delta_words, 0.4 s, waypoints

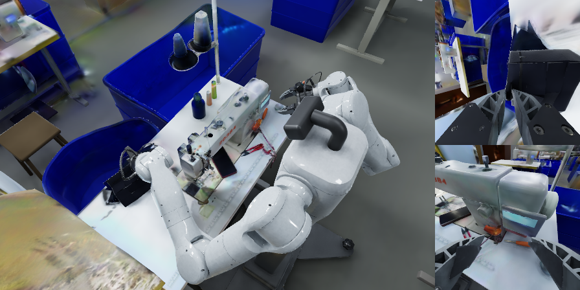R 274 934 876, -80 57 18, 23 2 97, 79. L -344 932 573, -53 71 46, 53 70 -47, 9. Camera 1091, -1 82 58, 100 1 0

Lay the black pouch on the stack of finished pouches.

L left 46 down 50 away 44 tipnear 2 cw 3 tipright 2 close 9
